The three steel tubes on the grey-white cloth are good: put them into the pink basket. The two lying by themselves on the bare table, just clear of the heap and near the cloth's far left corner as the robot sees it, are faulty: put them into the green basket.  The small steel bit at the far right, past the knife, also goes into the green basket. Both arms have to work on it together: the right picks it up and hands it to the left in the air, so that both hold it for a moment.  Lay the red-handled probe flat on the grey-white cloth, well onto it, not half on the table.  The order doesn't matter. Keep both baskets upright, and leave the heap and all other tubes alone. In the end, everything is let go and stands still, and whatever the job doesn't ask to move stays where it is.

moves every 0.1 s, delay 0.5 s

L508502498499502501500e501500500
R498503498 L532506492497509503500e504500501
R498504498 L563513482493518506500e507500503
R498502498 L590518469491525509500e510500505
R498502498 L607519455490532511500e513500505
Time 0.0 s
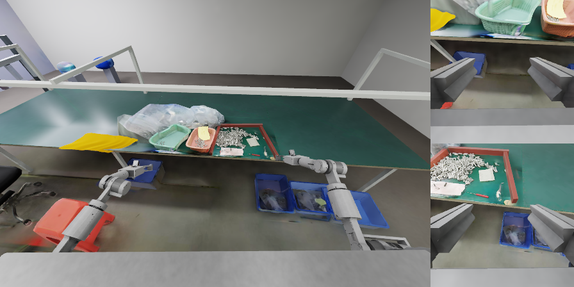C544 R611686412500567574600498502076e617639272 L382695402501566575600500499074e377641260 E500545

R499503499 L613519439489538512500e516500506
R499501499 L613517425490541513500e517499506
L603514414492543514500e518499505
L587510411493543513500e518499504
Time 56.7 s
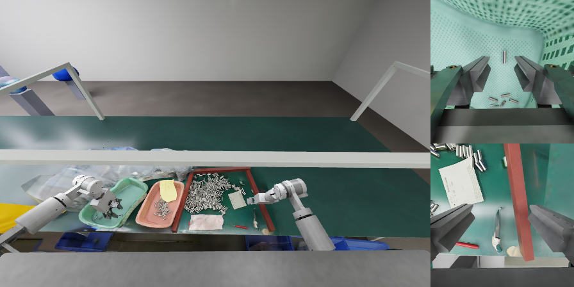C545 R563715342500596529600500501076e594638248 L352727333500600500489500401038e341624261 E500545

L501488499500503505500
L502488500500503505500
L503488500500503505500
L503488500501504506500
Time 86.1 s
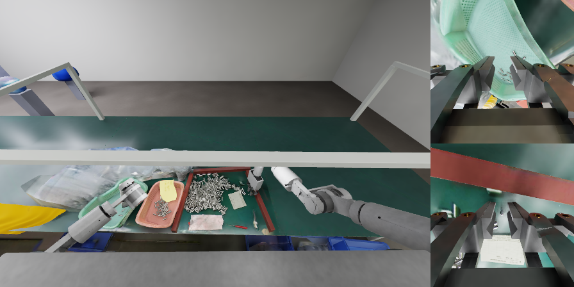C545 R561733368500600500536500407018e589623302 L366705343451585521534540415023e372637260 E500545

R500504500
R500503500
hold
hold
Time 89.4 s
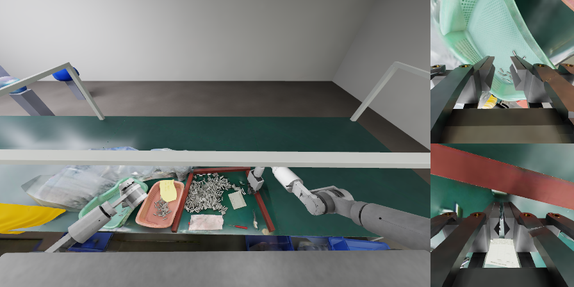C545 R560735370496600504542505409005e591624300 L366705343451585521534540415023e372637260 E500545

R497496497506487509500
R497497496505487509500
R497497498506488510500
R497498498505489509500
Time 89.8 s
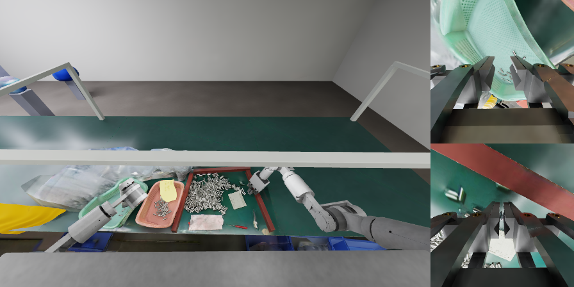C545 R559732368482598509558518421005e598631290 L366705343451584521534540415023e372637260 E500545

R498498497504490507500
R498498499504492505500
R499499499502497503500
hold
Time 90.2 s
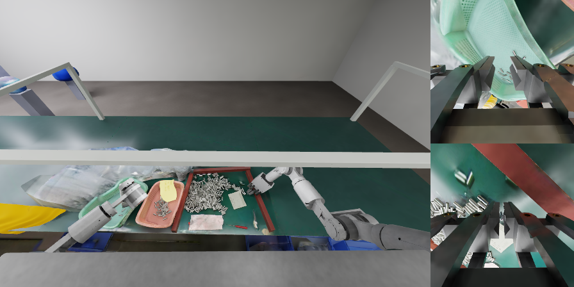C545 R557730367466593513570534437005e605634285 L366705343451584521534540415023e372637260 E500545

hold
hold
hold
R498499499502497500500e502501497
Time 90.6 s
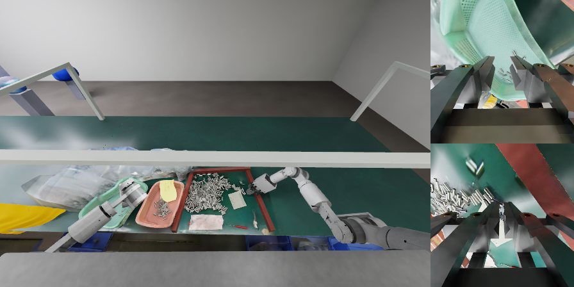C545 R556729367456589513574545450005e609635283 L366705343451584521534540415023e372637260 E500545

R492497493507491502500e507504486
R482493482513485504500e514508471
R472488468517480506500e520510459
R462482455519476508500e523508453
R456477446519477509500e523505452
R456475442516480509500e521502455
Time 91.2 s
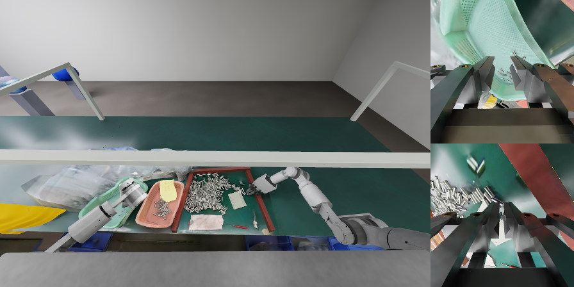C545 R555729366454588514575547454005e611635281 L366705343451584521534540415023e372637260 E500545

R465477448511485509500e517500465
R478484465506491506500e511499478
R492494486502497502500e504499491
R499499497
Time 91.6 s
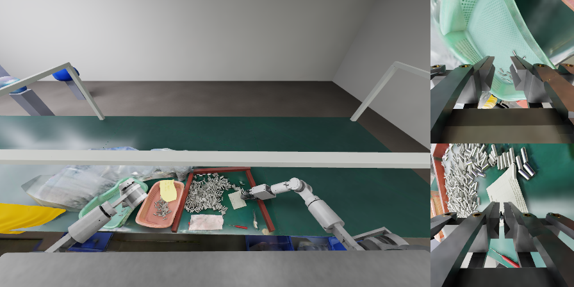C545 R541722352440578520578562494005e618639265 L366705343451584521534541415023e372637260 E500545

hold
hold
hold
L540507501503501490500e508502496
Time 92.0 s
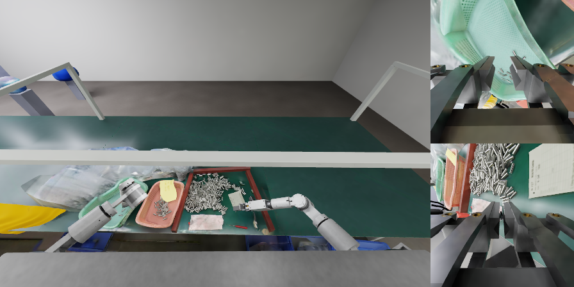C545 R529715333429568518571568518005e625639252 L366705343451584521534541415023e373637260 E500545

L632516498508503469500e528505487
L604512496505503476500e523504490
L626499486503503472500e528503489
L634490483503500469500e529503488
L573492488501502483500e516501493
L512498498500500497500
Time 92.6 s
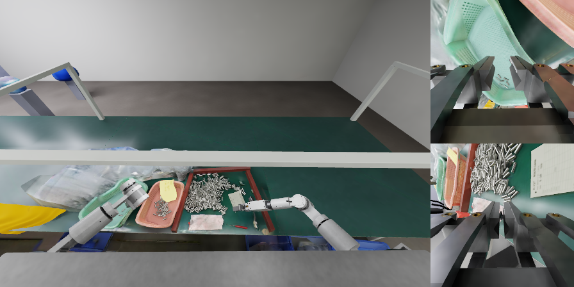C545 R529715333429568518570568519005e625639252 L381707344462589525539540417023e375637259 E500545

hold
hold
hold
hold
